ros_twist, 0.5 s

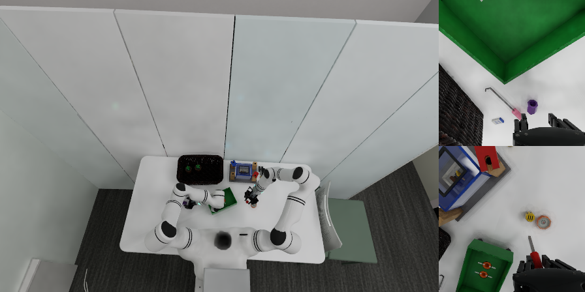R 274 -155 112, -14 25 -96, -67 -74 -9, 17. L 270 215 55, 14 59 -79, -97 23 0, 38. Camera -141 22 1462, 50 1 -86, 3 -100 1

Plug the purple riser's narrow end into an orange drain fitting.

right_twist: {linear: {x: 0.000, y: -0.001, z: 0.001}, angular: {x: 0.00, y: 0.00, z: 0.00}}
right_gripper: {position: 0.000}
left_twist: {linear: {x: 0.003, y: 0.011, z: -0.035}, angular: {x: 0.00, y: 0.00, z: 0.00}}
left_gripper: {position: 0.038}
